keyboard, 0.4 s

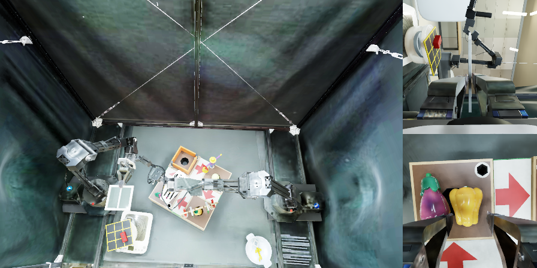R -114 1123 244, -23 96 14, 51 0 86, 42. L -331 1042 239, -3 -1 -100, 0 -100 1, 4. Camera 1244, 2 90 43, 100 -3 0

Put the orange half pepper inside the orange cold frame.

R> a4 f10 L> x4
